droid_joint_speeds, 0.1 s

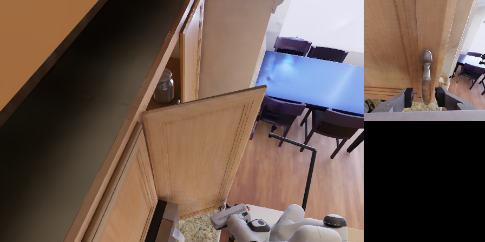R joints -23 -43 41 -128 -31 116 122, 425 106 603, 52 -69 -50, -80 -60 -1, 34. Camera 512 644 2039, 16 -58 -80, -96 -26 0

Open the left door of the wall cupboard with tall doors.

[0.02, -0.01, -0.01, -0.02, 0.01, 0.00, -0.03, 0.57]
